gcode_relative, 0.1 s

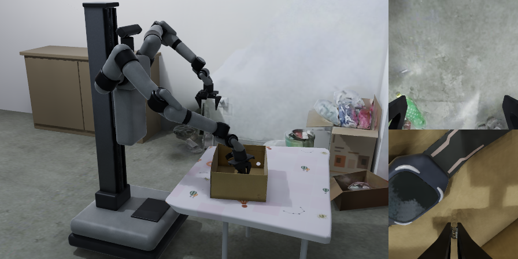R 584 -88 28, 28 0 -96, 67 71 20, 6. L 247 410 172, 0 0 -100, -100 -2 0, 89. Camera 917 -1654 830, -32 88 -34, 94 34 0

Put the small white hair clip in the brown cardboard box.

T1 G91 G1 X0.0 Y0.3 Z-0.7 A0.0 B0.0 C0.0 S0.0
T2 G91 G1 X0.0 Y0.0 Z0.0 A0.0 B0.0 C0.0 S89.1
